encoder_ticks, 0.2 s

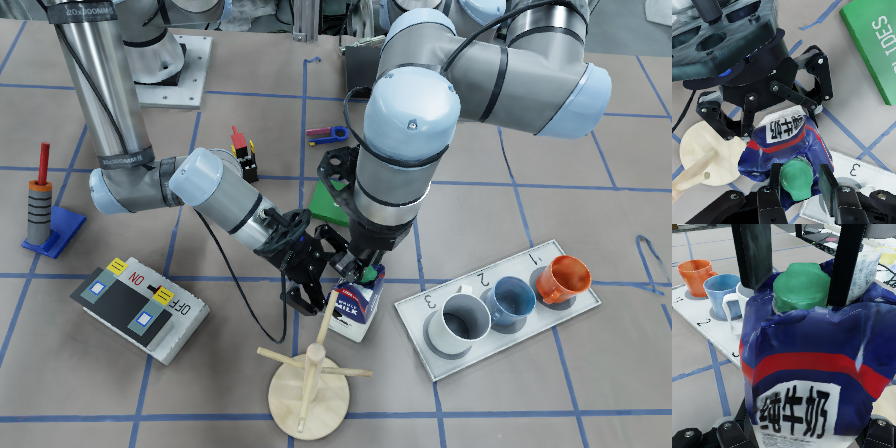R joints 102 -50 106 -187 -49 -38, 616 78 97, 34 74 -58, 91 -41 0, 75. L joints -103 -115 -79 -75 90 123, 616 92 206, 0 0 -100, -69 72 0, 35. Camera 881 -1 772, -51 8 -86, 2 100 8
3214,1477,3256,-81,1488,1617,75,872,735,1151,1194,3075,3449,35

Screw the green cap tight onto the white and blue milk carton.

3214,1477,3256,-80,1488,1617,36,872,740,1174,1167,3075,3449,35
